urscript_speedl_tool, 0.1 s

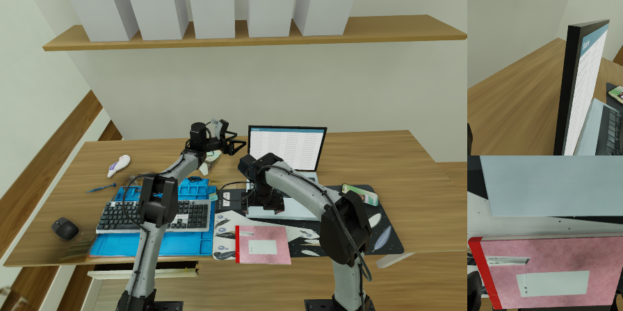R 83 704 349, 2 100 -7, 100 -2 -3, 98. L 5 628 649, 93 11 36, 37 -33 -87, 98. Camera 806, -2 75 66, 100 2 0

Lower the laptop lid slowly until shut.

speedl(in_tool([0.000, 0.000, 0.000, 0.00, 0.00, 0.00]), a=5) # right
rq_move(0) # right
speedl(in_tool([-0.014, 0.032, 0.065, -0.02, -0.02, -0.02]), a=5) # left
rq_move(0) # left
